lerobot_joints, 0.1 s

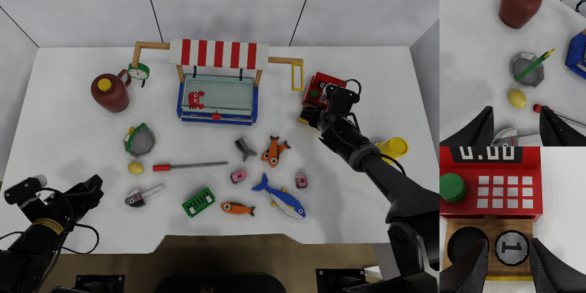R joints 10 107 -63 -49 26 73, 446 -298 37, 55 -22 -81, -37 -93 0, 35. L joints -10 44 -34 5 38 -39, 239 275 170, 70 -9 -70, 28 -87 40, 38. Camera 127 2 757, 31 -1 -95, -2 -100 0
{"right_j1.pos": 9.9, "right_j2.pos": 107.2, "right_j3.pos": -63.1, "right_j4.pos": -48.9, "right_j5.pos": 26.0, "right_j6.pos": 72.9, "right_grip.pos": 35, "left_j1.pos": -10.5, "left_j2.pos": 44.1, "left_j3.pos": -34.3, "left_j4.pos": 4.8, "left_j5.pos": 38.1, "left_j6.pos": -39.5, "left_grip.pos": 38}

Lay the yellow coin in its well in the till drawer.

{"right_j1.pos": 10.2, "right_j2.pos": 100.6, "right_j3.pos": -62.4, "right_j4.pos": -45.5, "right_j5.pos": 28.4, "right_j6.pos": 68.7, "right_grip.pos": 34, "left_j1.pos": -6.9, "left_j2.pos": 51.5, "left_j3.pos": -39.0, "left_j4.pos": 1.3, "left_j5.pos": 35.3, "left_j6.pos": -30.7, "left_grip.pos": 39}
